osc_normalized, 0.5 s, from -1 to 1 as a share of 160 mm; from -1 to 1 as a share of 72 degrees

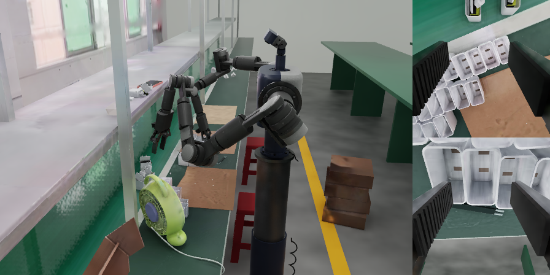R 351 -317 72, -28 2 -96, -7 -100 -1, 52. L 530 128 224, 24 -9 -97, -37 -93 -1, 52. Camera 84 1706 874, 13 -93 -34, -99 -14 0

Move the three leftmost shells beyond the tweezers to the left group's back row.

[-0.002, 0.003, -0.155, 0.000, 0.000, 0.000, -0.35, 0.000, 0.000, 0.000, 0.000, 0.000, 0.000, -0.46]
